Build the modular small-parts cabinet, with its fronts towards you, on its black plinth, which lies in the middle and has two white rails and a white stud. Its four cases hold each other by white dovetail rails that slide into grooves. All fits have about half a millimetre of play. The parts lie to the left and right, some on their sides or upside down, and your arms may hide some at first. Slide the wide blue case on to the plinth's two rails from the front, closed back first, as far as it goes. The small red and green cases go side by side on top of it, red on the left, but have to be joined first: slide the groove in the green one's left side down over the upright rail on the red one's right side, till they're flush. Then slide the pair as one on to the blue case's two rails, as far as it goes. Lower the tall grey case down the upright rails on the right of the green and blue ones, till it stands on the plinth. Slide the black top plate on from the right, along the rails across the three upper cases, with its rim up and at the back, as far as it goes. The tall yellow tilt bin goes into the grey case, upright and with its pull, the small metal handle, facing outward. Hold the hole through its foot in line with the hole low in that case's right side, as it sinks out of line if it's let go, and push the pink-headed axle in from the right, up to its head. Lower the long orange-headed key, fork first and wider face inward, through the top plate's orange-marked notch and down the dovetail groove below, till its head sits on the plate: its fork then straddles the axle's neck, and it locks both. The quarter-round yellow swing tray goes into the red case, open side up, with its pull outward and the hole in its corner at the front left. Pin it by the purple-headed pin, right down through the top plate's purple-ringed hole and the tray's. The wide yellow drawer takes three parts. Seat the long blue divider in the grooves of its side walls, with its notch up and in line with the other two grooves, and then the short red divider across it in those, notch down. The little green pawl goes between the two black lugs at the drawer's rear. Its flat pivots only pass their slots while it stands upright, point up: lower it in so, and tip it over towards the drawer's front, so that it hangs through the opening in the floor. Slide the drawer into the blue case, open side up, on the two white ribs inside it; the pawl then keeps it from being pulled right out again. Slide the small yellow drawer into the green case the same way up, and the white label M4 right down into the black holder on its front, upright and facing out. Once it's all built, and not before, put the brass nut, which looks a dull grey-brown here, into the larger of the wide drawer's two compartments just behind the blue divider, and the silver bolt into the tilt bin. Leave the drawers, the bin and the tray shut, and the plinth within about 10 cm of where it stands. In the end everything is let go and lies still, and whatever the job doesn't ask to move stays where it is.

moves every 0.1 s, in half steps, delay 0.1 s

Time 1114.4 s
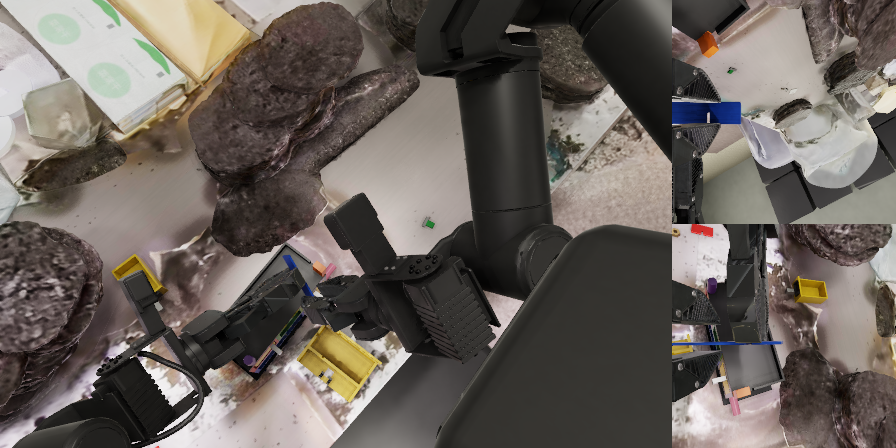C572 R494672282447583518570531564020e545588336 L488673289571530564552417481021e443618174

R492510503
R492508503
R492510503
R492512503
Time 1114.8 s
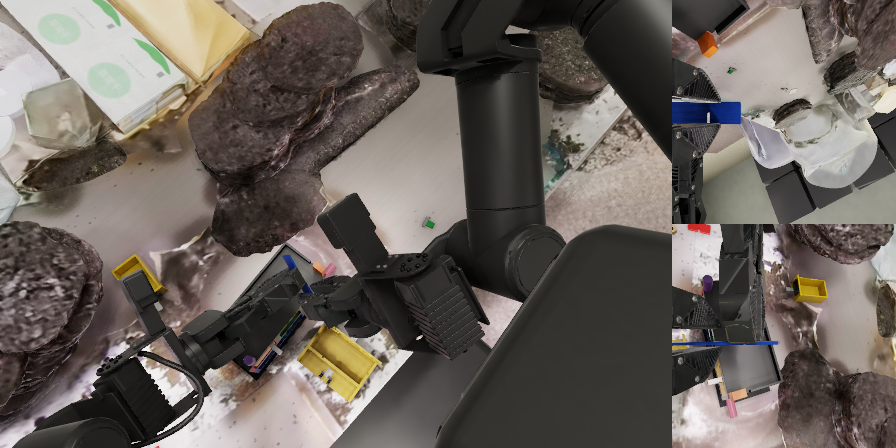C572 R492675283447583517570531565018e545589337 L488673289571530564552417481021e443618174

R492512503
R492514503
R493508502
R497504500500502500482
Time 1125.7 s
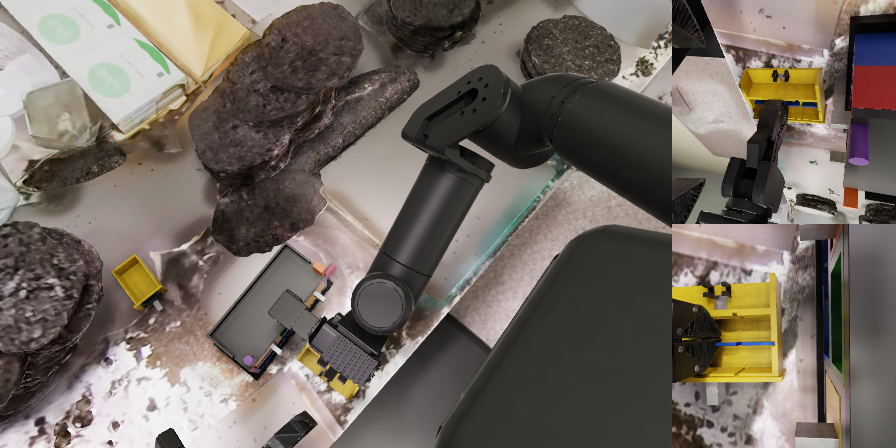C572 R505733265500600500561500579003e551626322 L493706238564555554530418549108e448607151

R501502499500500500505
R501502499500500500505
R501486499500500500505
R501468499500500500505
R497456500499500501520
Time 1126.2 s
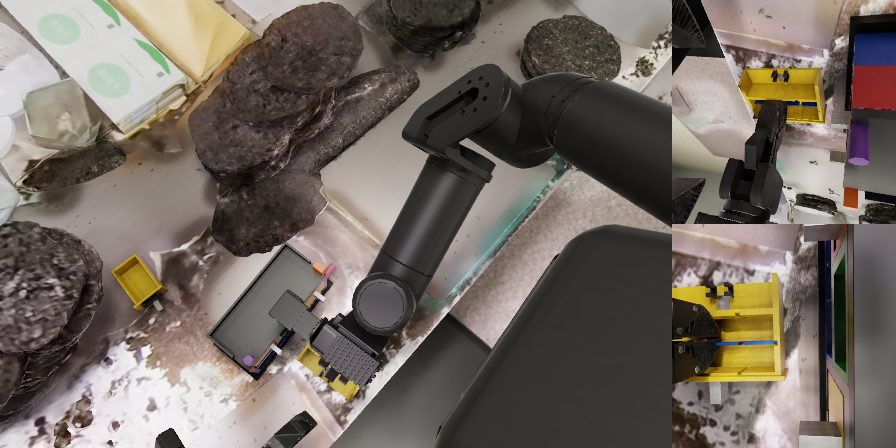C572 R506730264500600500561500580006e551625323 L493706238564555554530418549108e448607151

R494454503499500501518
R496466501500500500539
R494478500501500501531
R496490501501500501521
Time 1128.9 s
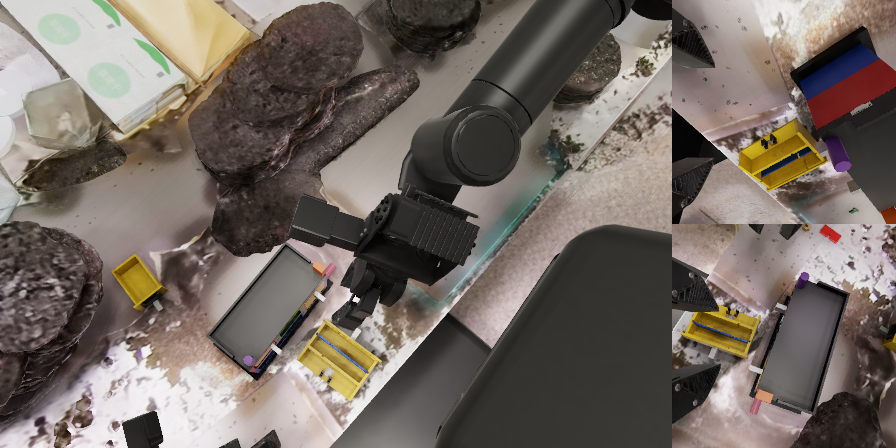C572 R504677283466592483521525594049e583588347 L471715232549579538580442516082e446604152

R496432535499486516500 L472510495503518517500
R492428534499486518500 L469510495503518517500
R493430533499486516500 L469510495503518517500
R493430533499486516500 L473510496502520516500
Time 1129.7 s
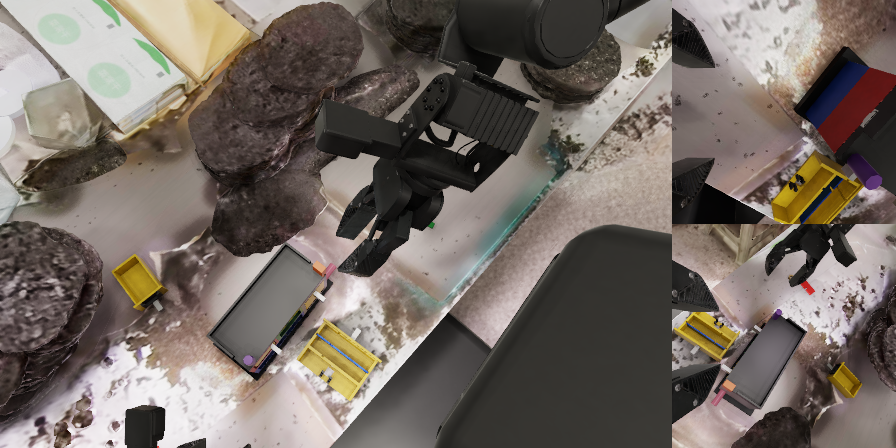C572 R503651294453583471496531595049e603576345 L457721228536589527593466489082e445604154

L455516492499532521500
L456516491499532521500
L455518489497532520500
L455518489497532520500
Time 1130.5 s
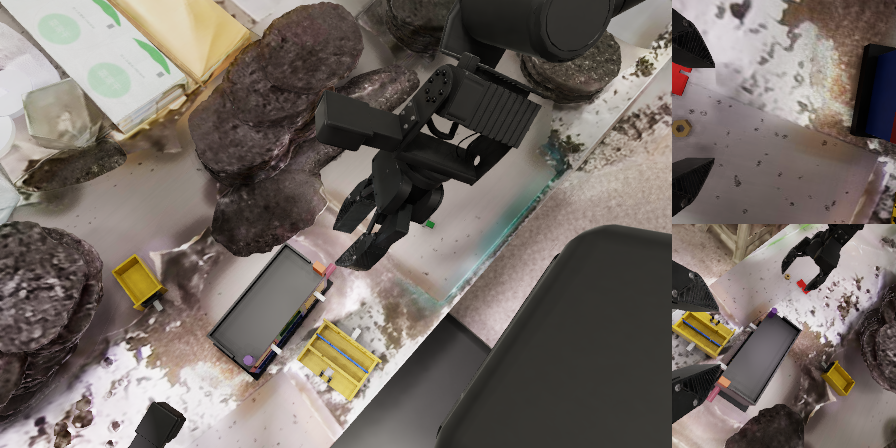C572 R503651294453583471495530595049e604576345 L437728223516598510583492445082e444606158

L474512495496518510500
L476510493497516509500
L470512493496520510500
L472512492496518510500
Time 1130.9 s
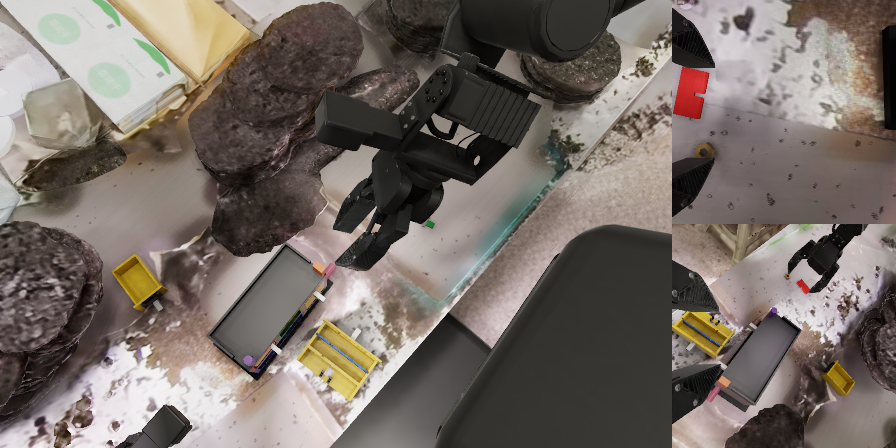C572 R503651294453583471495530595049e604576345 L431730222509600505574497432082e444608159

L483506497497512506500
L486506497497510506500
L483506497497510506500
L484506496497510506500
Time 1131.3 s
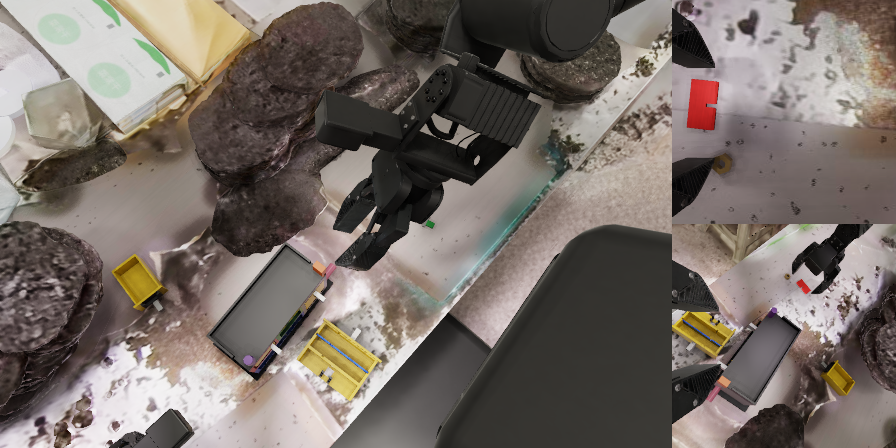C572 R503651294453583471495530595049e604576345 L428732221505600502568498426082e443609160

L483504497497510506500
L487506499497510506500
L486506497497510506500
L489504497497508503500
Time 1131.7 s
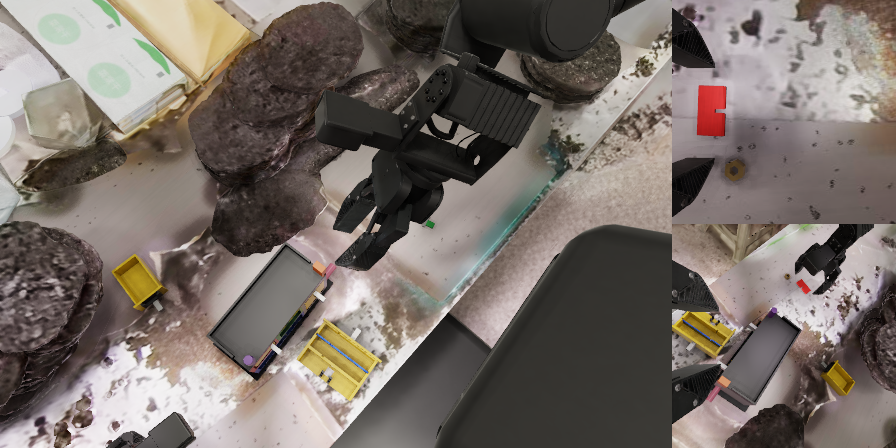C572 R503651294453583471495530595049e604576345 L425733220500600500562500421082e443609161

L493502499
L496500501
hold
hold
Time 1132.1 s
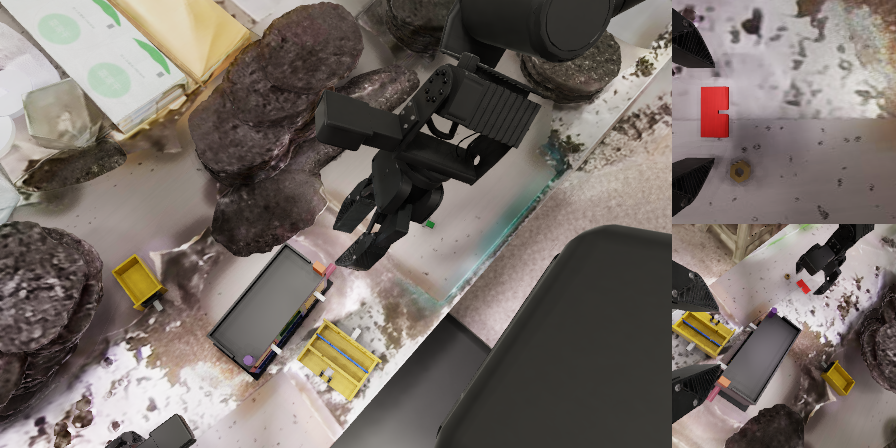C572 R503651294453583471495530595049e604576345 L424733220500600500561500420082e443609162

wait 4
L500506500500500500488
L500512500500500500488
L500516500500500500490
L501514499
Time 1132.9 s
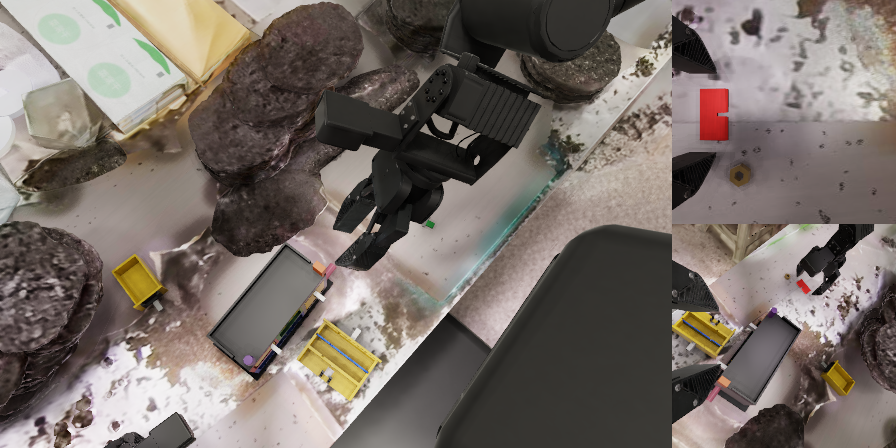C572 R503651294453583471495530595049e604576345 L424735220500600499560500420071e443610163

L501512499
L501512499
L501508499500498500460
L501504499500498500460
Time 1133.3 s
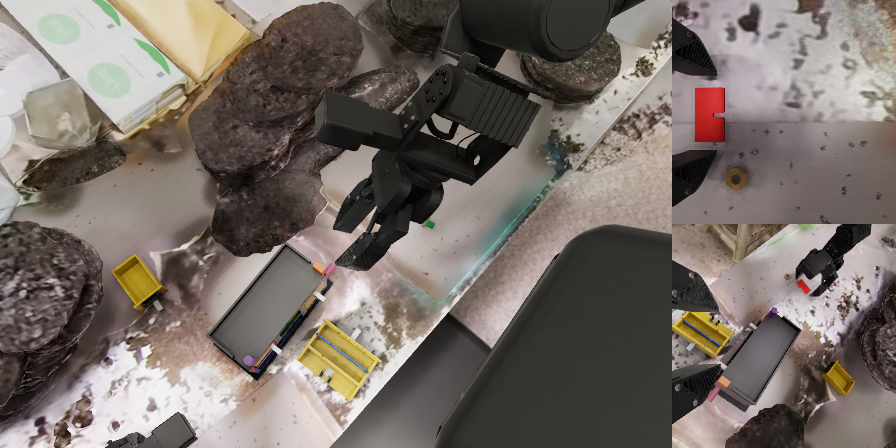C572 R503651294453583471495530595049e604576345 L424737220500600499561500420061e443611164

L501502499500500500460
L501502499501500499460
L501502499500500500460
L501502499500500500460
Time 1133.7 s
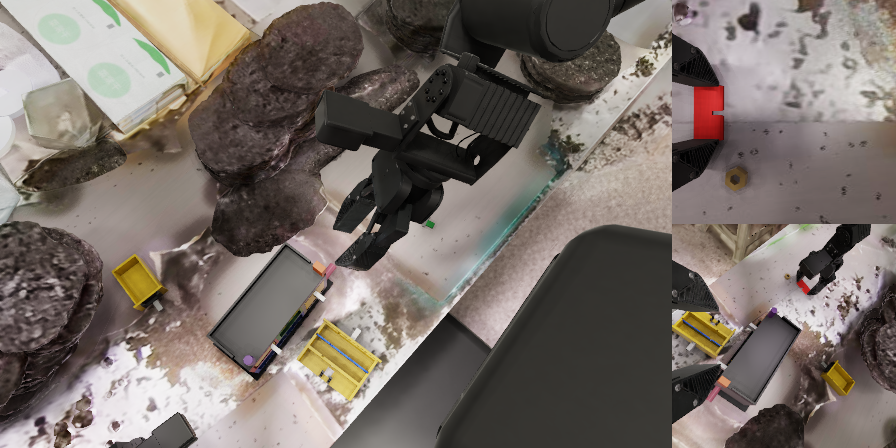C572 R503651294453583471495530595049e603576345 L424737220500600500561500421051e443611163

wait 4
R486524492 L506474503503504500490
R471550483 L510446507504508501490
R477554478 L507444510504508501490
R480552478 L510442515507510501490
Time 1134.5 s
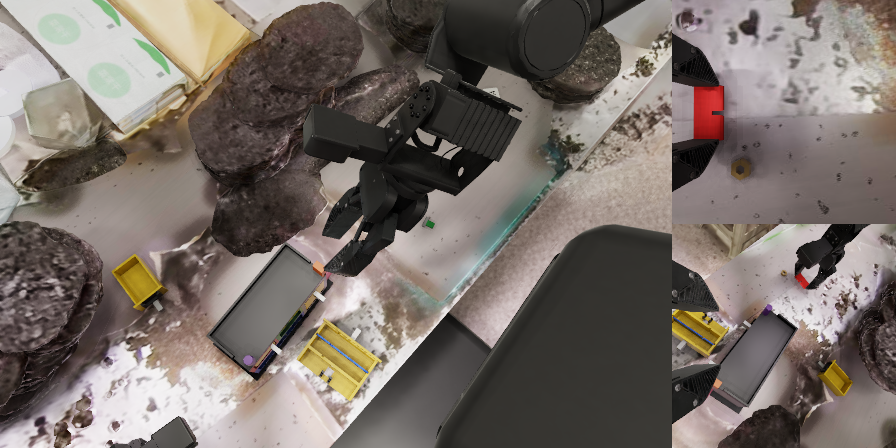C572 R498658292452583471495530595049e598578347 L426730221500600501557501418051e443607159

R476552479 L512434517509514503490
R476556476 L513426521510516504490
R488536483 L507454515507510501490
R500514492 L509454514507510501490
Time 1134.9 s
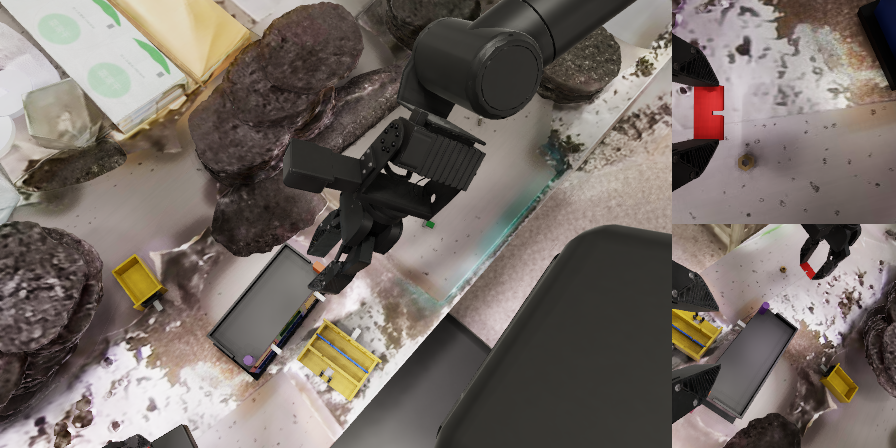C572 R494667289453583471495530595049e591582348 L428718224499600507549507413051e444600153

L512438514509514503490
L514426520509516503490
L509454514506508503490
L507454515507510501490
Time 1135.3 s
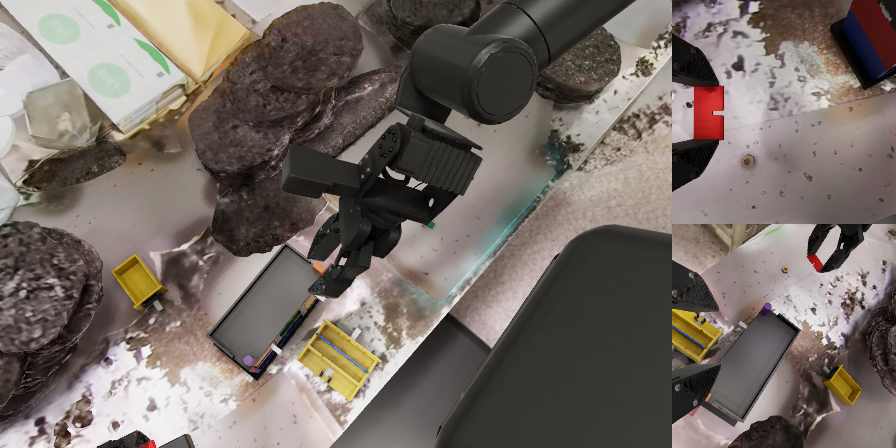C572 R494667289453583471495530595049e590582348 L430707226498599511541511410051e446594149

L510440515509514503490
L509426520510516504490
L509452514506510503490
L509454514507510504490
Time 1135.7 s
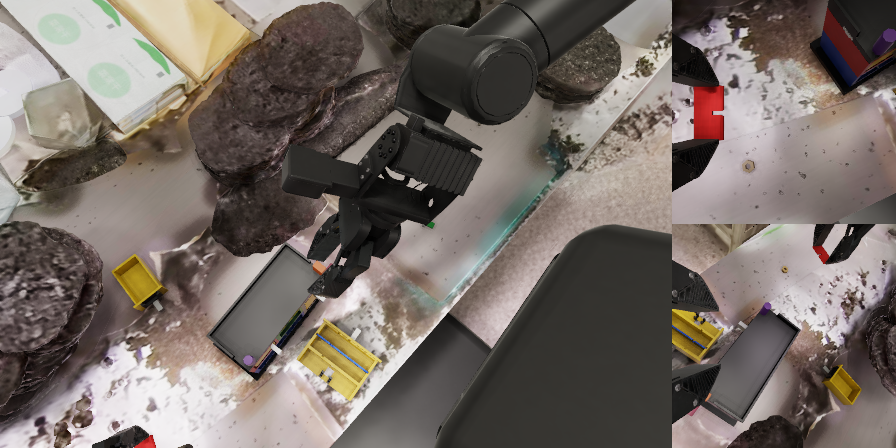C572 R494667289453583471495530595049e590582348 L433696229498599516533516407051e448589145

L516440518509516503490
L516428521510518504490
L519432529514524508490
L529438533517530511490
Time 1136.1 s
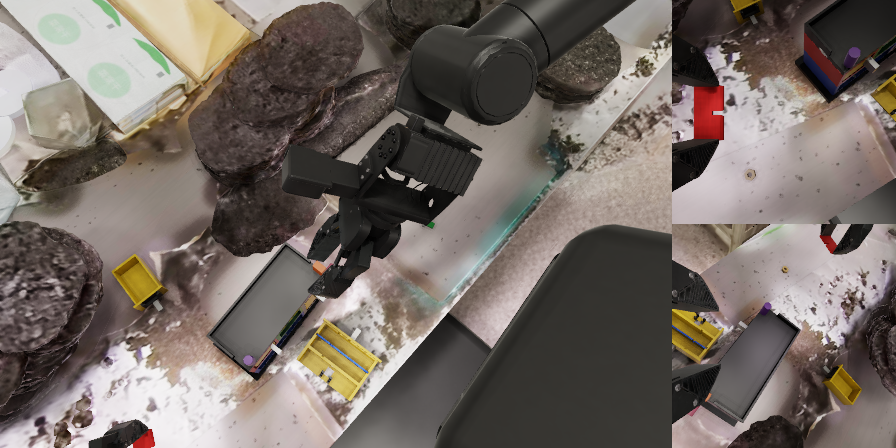C572 R494667289453583471495530595049e590582348 L437684232498597523519523405050e450585141

L519464521511518508490
L519474521511518508490
L525474529514526511490
L533478535516532512490
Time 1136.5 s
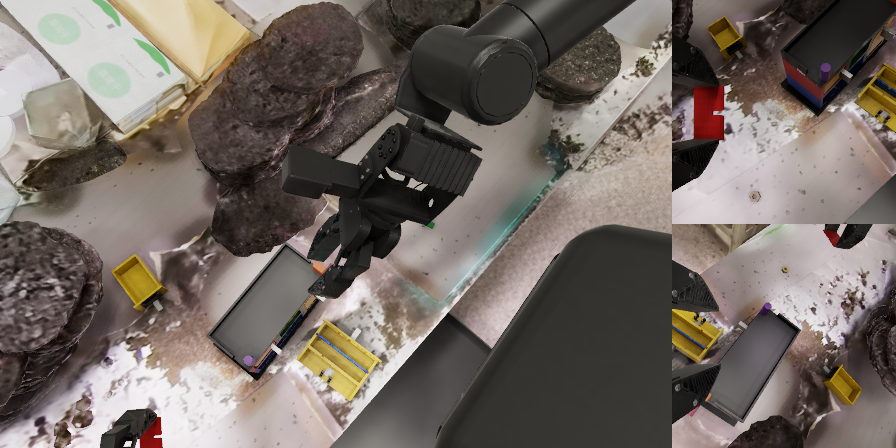C572 R494667289453583471495530595049e590582348 L441677238496594533500533406050e452582139

L533484535517530514490
L536492532517530514490
L539498529514530514490
L539500529514530514490
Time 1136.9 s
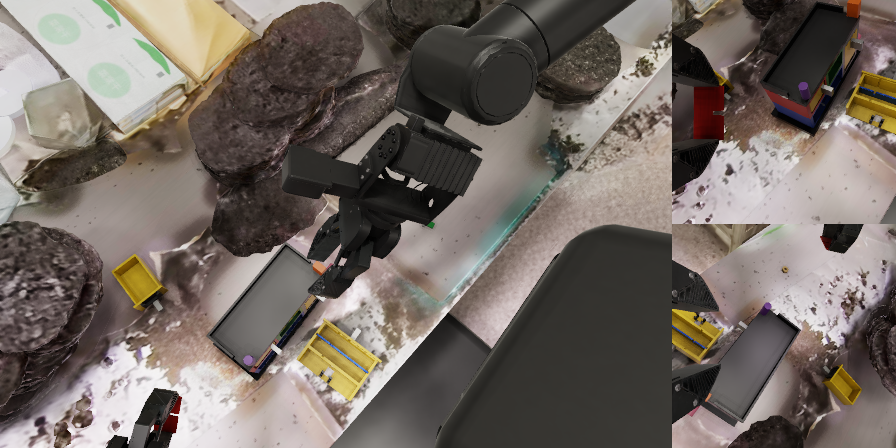C572 R494667289453583471495530595049e590582348 L447675245493589545475542413050e453582138

L540500533516530515490
L540500530516528515490
L542500532516528515490
L542500532516528518490
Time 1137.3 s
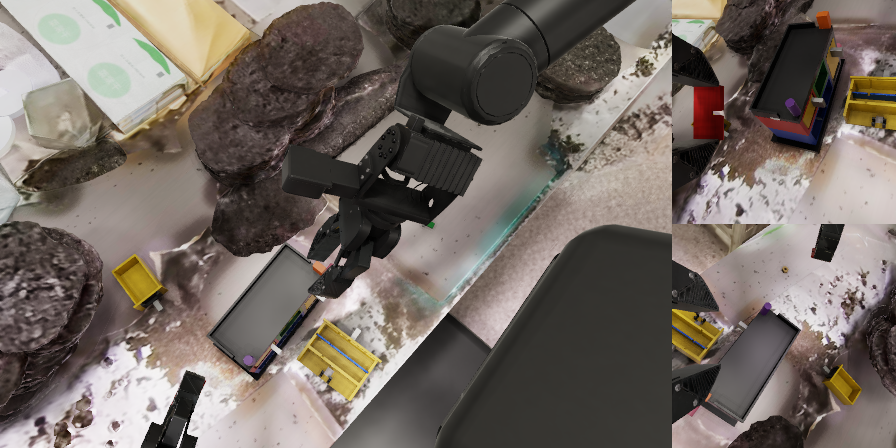C572 R494667289453583471495530595049e590582348 L453675252493582557451547426050e452584139

L543500533516528518490
L543500530514526520490
L540500530514526520490
L543500533514526520490
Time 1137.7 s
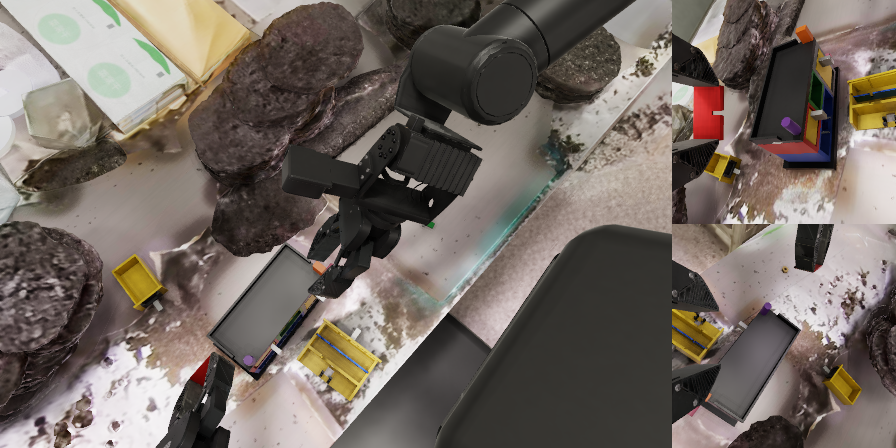C572 R494667289453583471495530595049e590582348 L461674259493574567430544444050e450587142

L539500532516524521490
L542502532516522521490
L541504529515522522490
L539504529513522524490
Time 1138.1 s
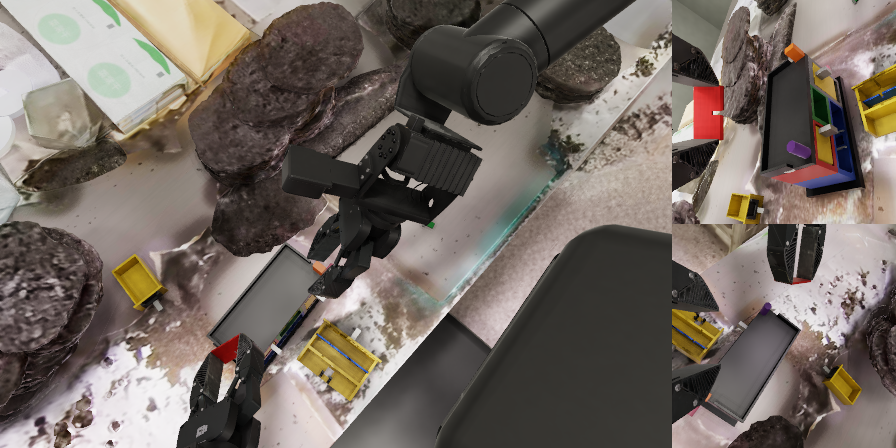C572 R494667289453583471495530595049e590582348 L468674266493564577414536462050e448593145

L536504529515520525490
L534504531515518525490
L536506529515518525490
L537506531515518525490e507548515
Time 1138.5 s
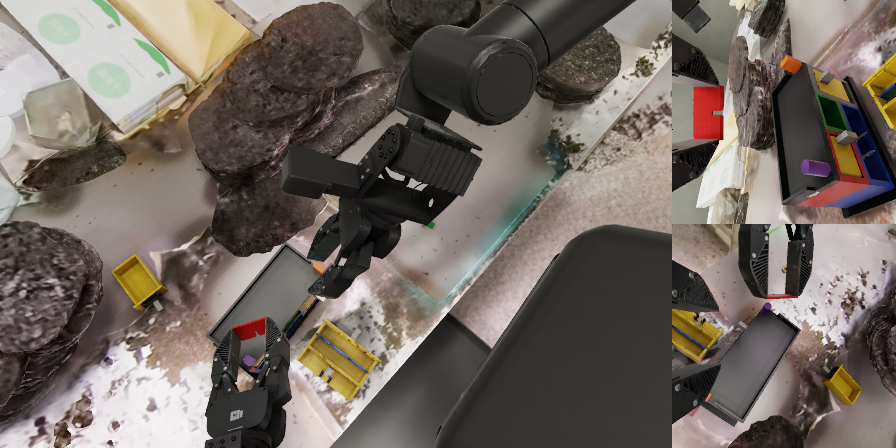C572 R494667289453583471495530595049e590582348 L475674273492553585404520479050e447601150

L536508529515518525490e509550514
L534508528515516525490
L533506529515516528490
L523506517507508515490
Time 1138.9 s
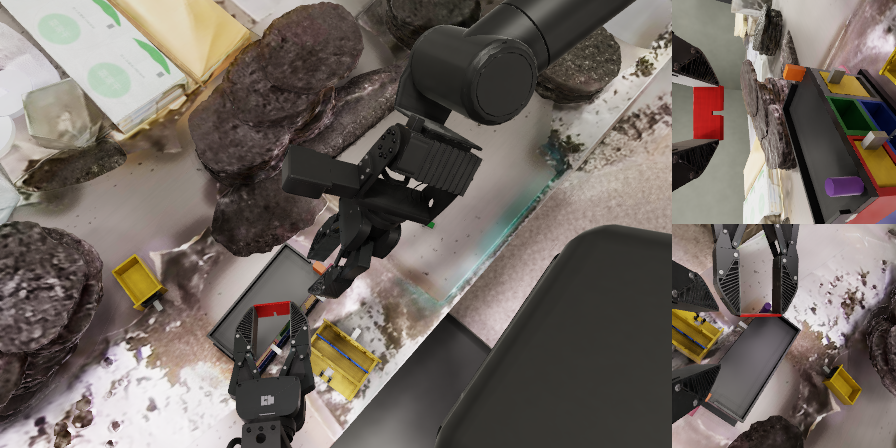C572 R494667289453583471495530595049e590582348 L481674280494541591400500493050e448610153

L520506514506506514490
L522504518510510518490
L524506518507510515490
L511506508503504508490
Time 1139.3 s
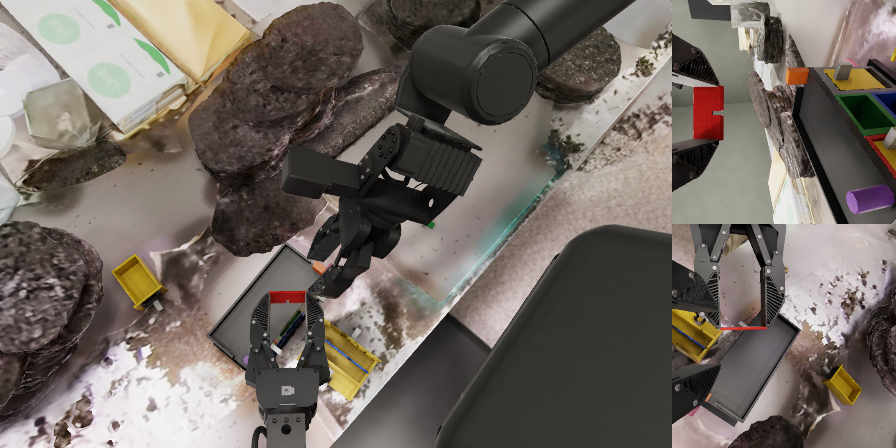C572 R494667289453583471495530595049e590582348 L485675283495535593401489498050e448615157

L509502508504504507490
L510502510504504510490
L513504510504504510490
L513502510506504508490
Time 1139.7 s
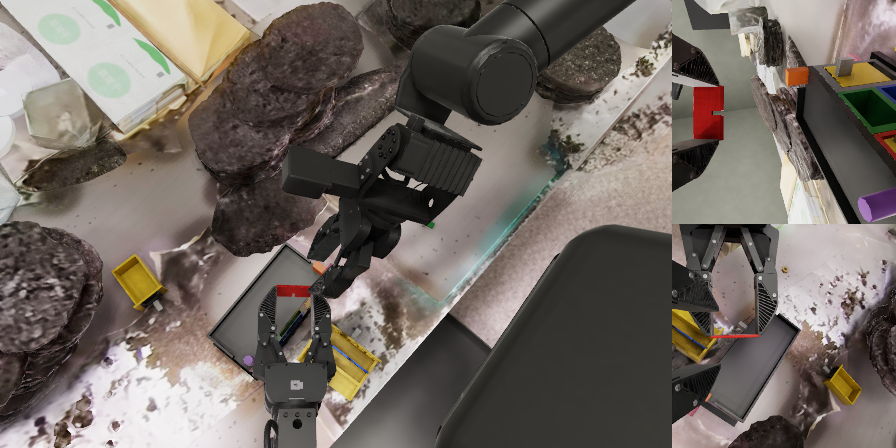C572 R494667289453583471495530595049e590582348 L487675285495532595402482501050e449617159

L511504508506504508490
L513504510506506508490
L509504506
L503502500
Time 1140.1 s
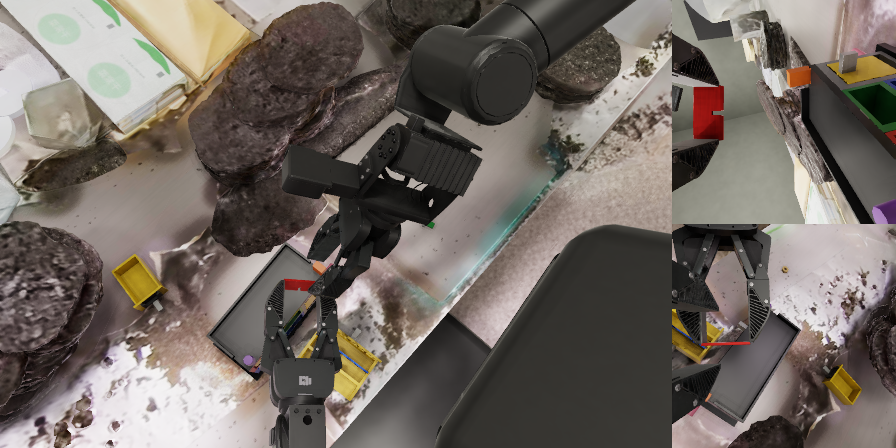C572 R494667289453583471495530595049e590582348 L489676287496528596403477503050e449619161

hold
hold
hold
R497504500500500500477
R494508500501500501477
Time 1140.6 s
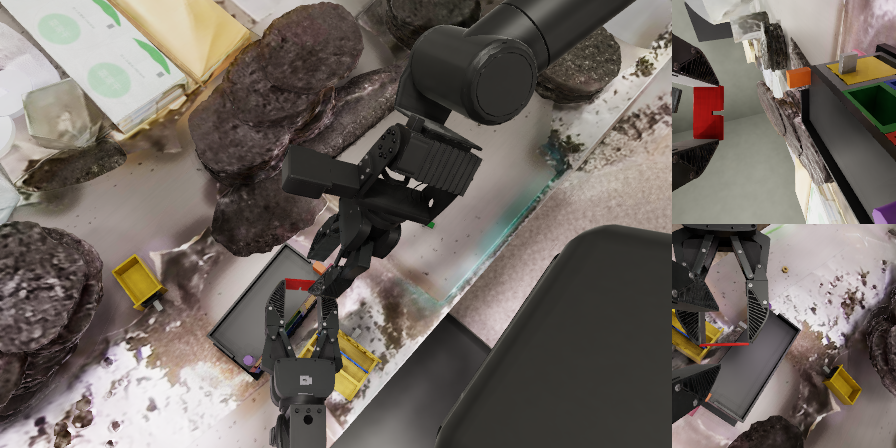C572 R493667289453583471495530595044e589583348 L489676287496528596403477503050e449620161

R489516497503500500474
R489522495503500500484
R489520495503500500491
R496512496
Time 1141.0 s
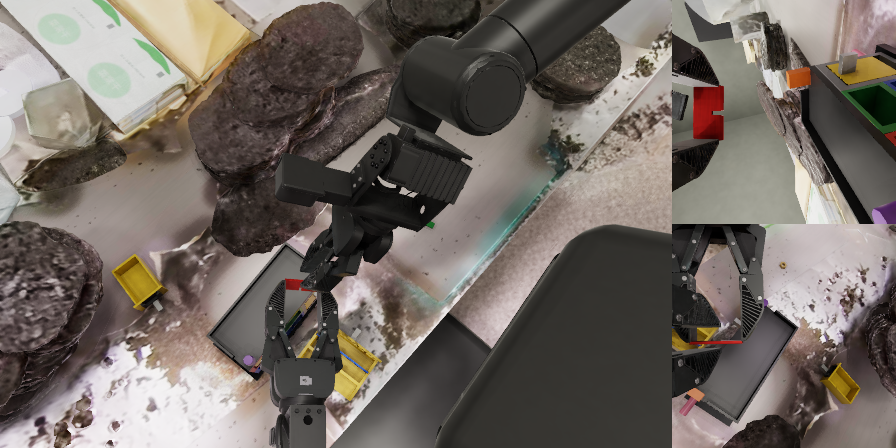C572 R491671288453584473496528596018e586584348 L489676287496528596403477503050e449620161

R496508496
R494510497
R494512497
R494512497
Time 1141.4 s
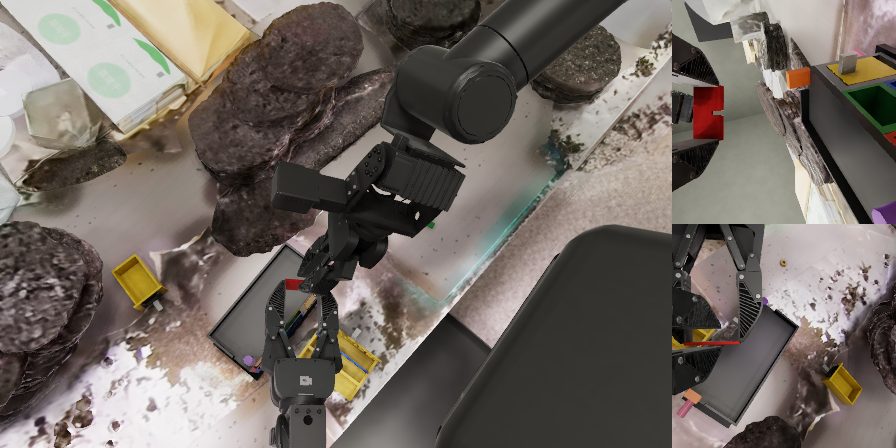C572 R490672287453584473496528596018e584585348 L489676287496528596403477503050e449620161

R493514496
R497508497500498500482
R501504499500498500482
R500500500500500500490
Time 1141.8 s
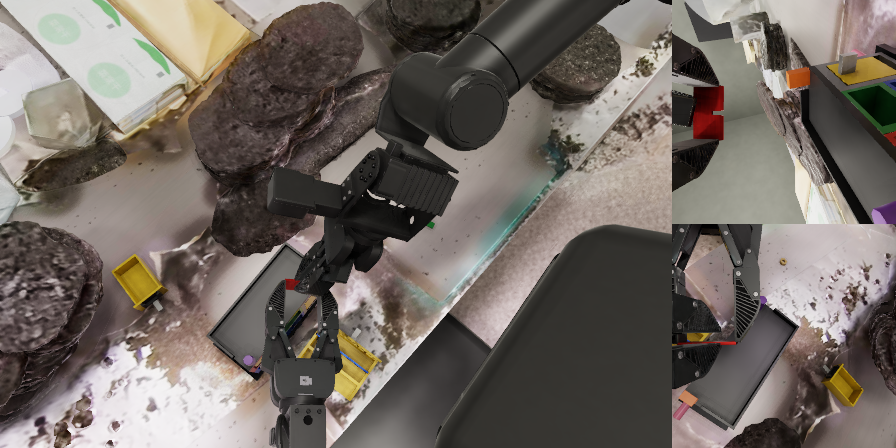C572 R489674287453584473495528596002e583586348 L489676287496528596403477503050e449620161

hold
hold
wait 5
L500500500499500501516
L500500500499500501516
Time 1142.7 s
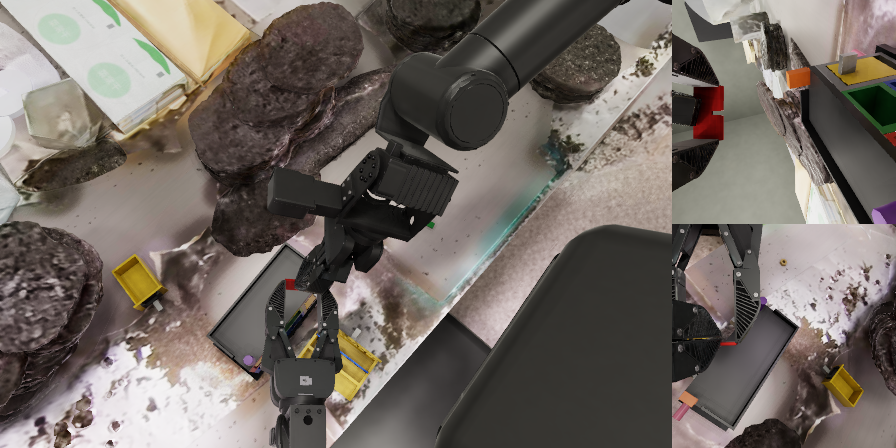C572 R489674287453584473495528596002e583586348 L489676287496528596403477503051e449620161

L500500500500500500514
L500498500500498500506
hold
hold
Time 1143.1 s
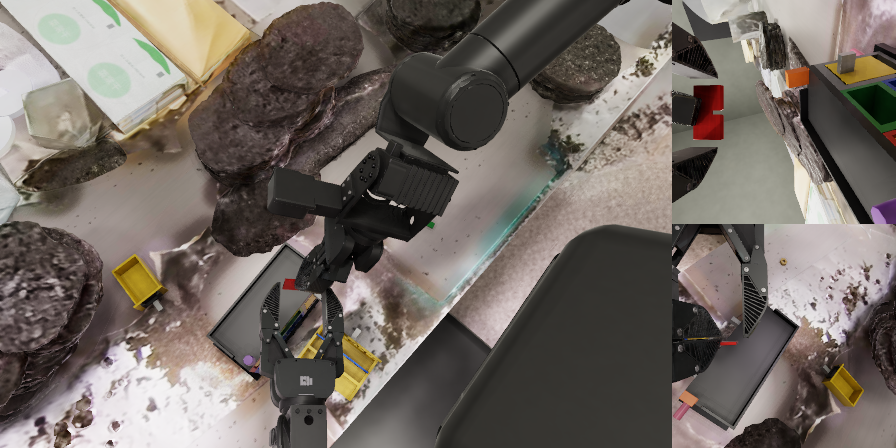C572 R489674287453584473495528596002e583586348 L489676287496529596403476503065e449620161

hold
hold
L501498496
L501496487
L500496483
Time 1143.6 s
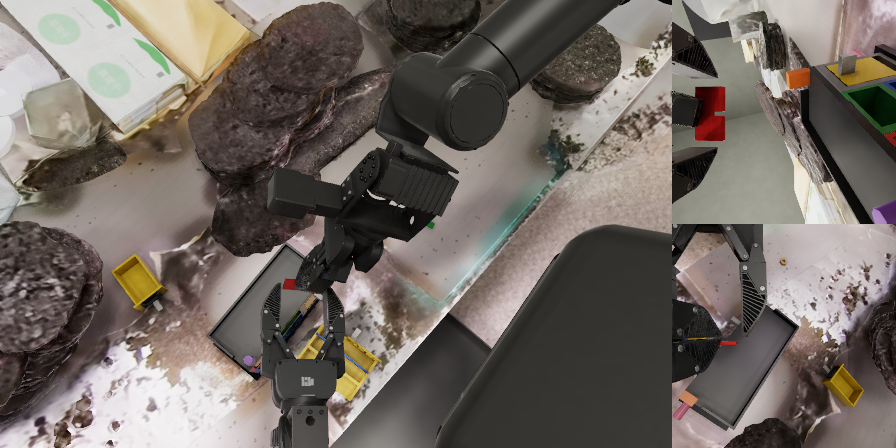C572 R489674287453584473495528596002e583586348 L489676286496529596403476503065e449619160

L500496483
L500494486
L500494486
L500494486
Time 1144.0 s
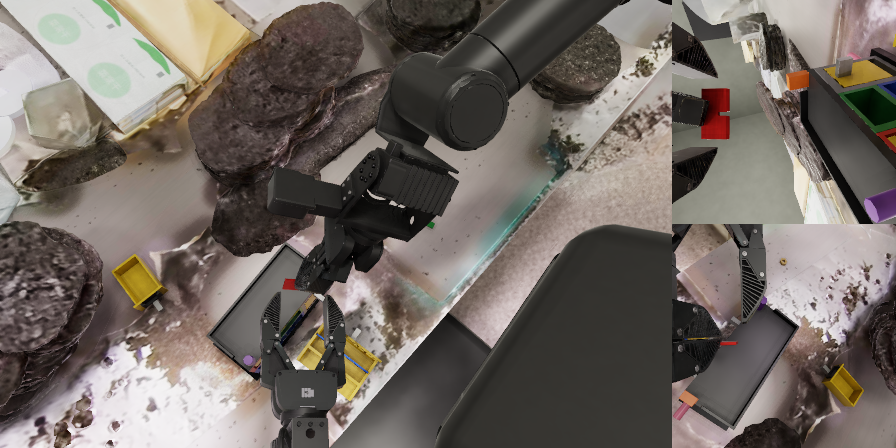C572 R489674287453584473495528596002e583586348 L489675283496529596403476503065e449617158

L500496489
L500498494
hold
hold
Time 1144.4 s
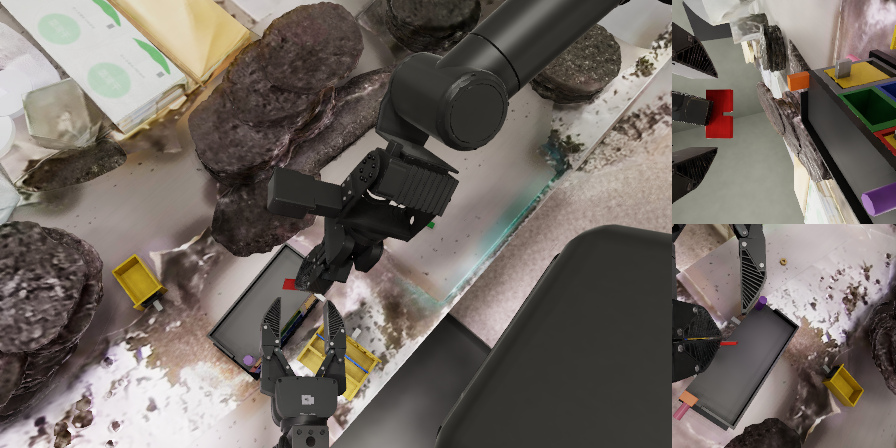C572 R489674287453584473495528596002e583586348 L490674281496529596403476503065e450616157

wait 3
L500506494500498492526
L500510489500496483526
L497520483498494479536
L495522482498492476524
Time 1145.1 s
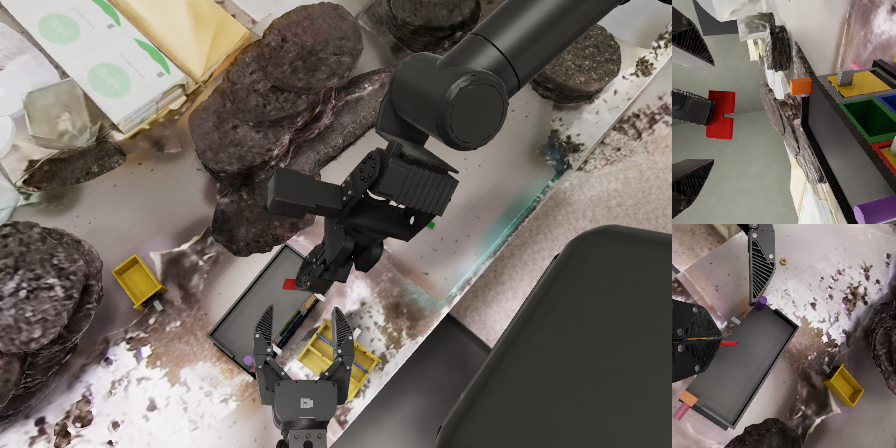C572 R489674287453584473495528596002e582586348 L490675280496528596401487500093e450616155

R506522491507486498498 L497528477497490472514
R510546481514472497498 L498530473497488466505
R515556473515468496498 L500532472497488463500
R518558473515468496498 L500532472497488463500
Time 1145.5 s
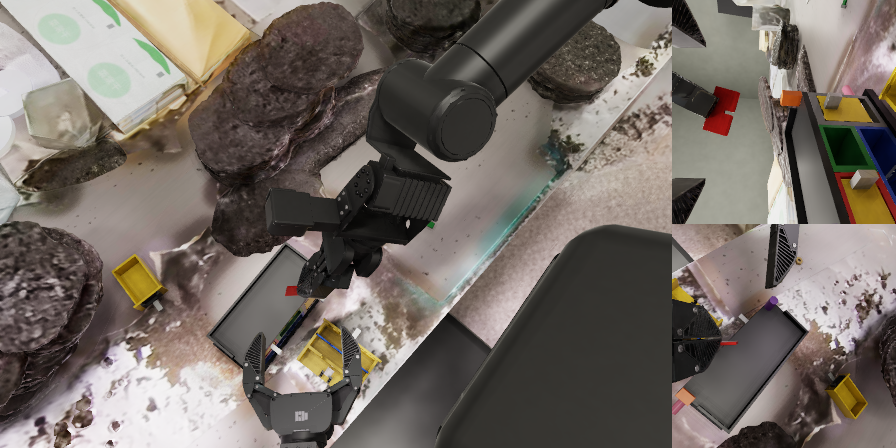C572 R490681284457586473480520596002e576587347 L489680275495531595401511492108e452617153

R518558473514468494498 L498530470497488463500
R517558474514466494498 L500530472498488465500
R515556476515466496498 L498530473497488466500
R517556474515468496498 L501530473495488465500
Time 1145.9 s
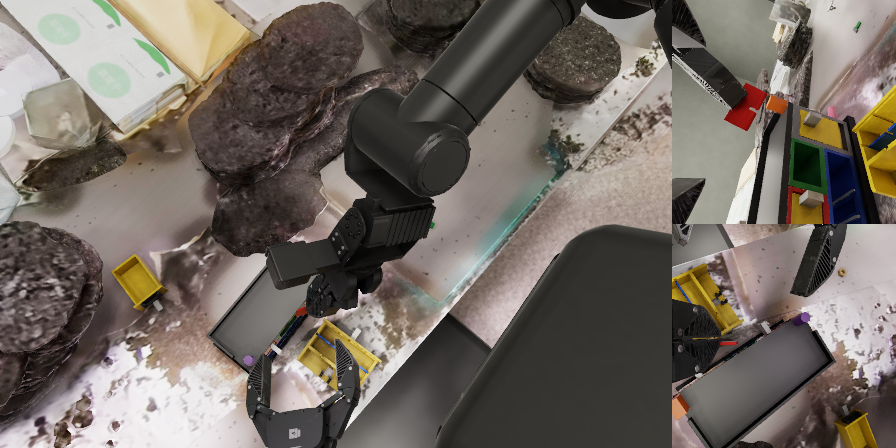C572 R493692280466590474458510590002e565590345 L489685270495533594409537482108e454618151

R518558473514466494498 L501528473498488465500
R518558473513466493498 L500530472498488465500
R517556474511466494498 L500530472497488463500
R517556474511466494498 L501526473498488465500
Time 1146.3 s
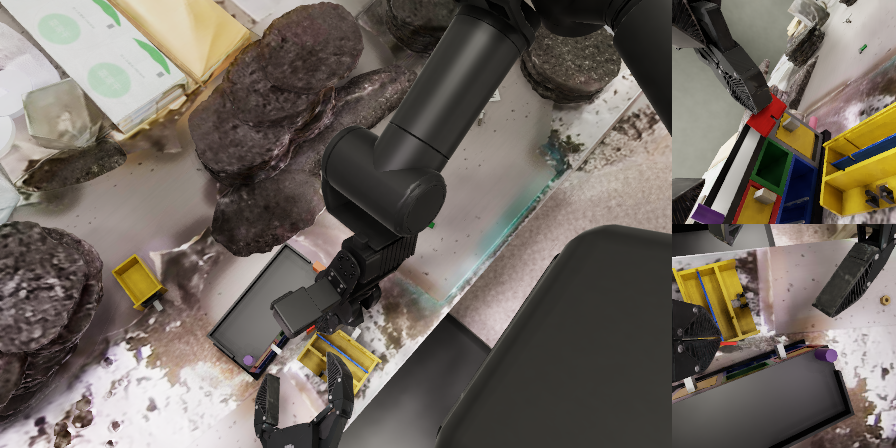C572 R495703275475594476437503578002e554593340 L489690265496536593424560474108e456618150

R518558476511466494498 L500528472498486465500
R518558476511466494498 L500530472498486465500
R515562481510476496498 L501528473497486466500
R511566486506484497498 L501526473497486466500
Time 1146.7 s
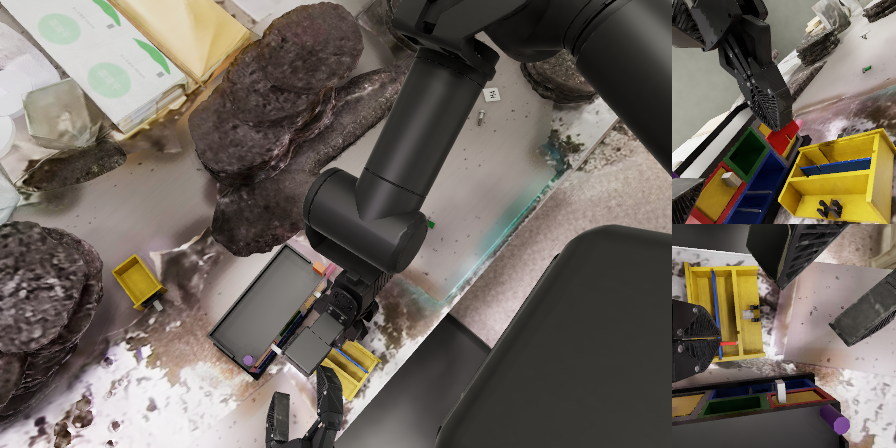C572 R497715271482596479421499562002e544596335 L488696259496538592446577466108e458618148

R510542490501492496498 L501522473498486465500
R507514496 L500522475498486465500
L501524476498486465500
Re511512503 L500522477499486466500
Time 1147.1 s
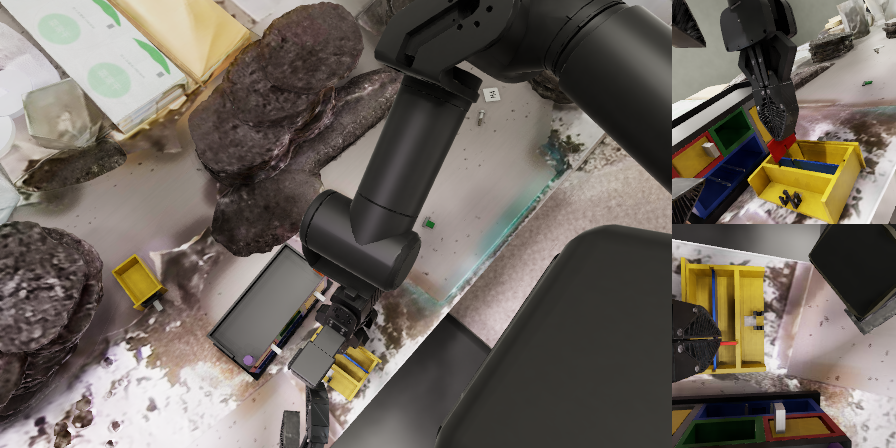C572 R498720269485597479419500559002e542599332 L489701253497541591472587460108e458617146

Re513514504 L500522477499484466500
R501500496 L497522477498484465500
R503500494 L498520479498484465500
R503500497 L495520479498484467500
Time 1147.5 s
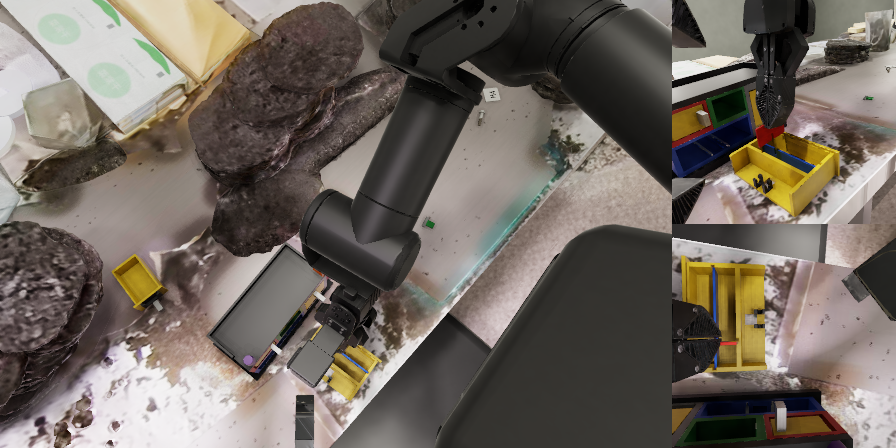C572 R498720270485597479419500559002e543601332 L489706248497543590501590457108e458616145

L497522477498484467500
L494524475498484467500
L494524475498484467500
Re511512503 L493524476498484467500
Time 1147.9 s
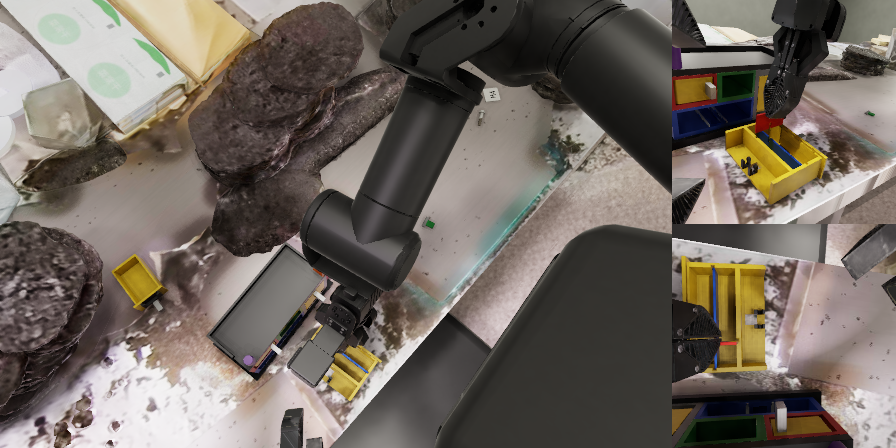C572 R498720270485597479419500559002e543601332 L489711243498545589529586457108e458615144

Re511514503 L493522479498486470500
R501500496 L493518482498488476500
R500500497 L494516486500490480500
L494510492501494490500
